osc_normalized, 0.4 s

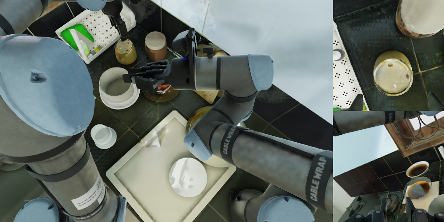R 346 82 329, 14 96 -26, 82 -26 -52, 30. L 659 176 147, 0 0 -100, -86 -50 0, 87. Camera 74 -5 759, 38 -1 -93, 0 -100 1

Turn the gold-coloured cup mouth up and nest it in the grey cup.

[-0.007, -0.001, 0.011, 0.026, -0.014, 0.010, 0.32, -0.001, 0.001, 0.002, 0.000, 0.000, 0.000, -0.99]
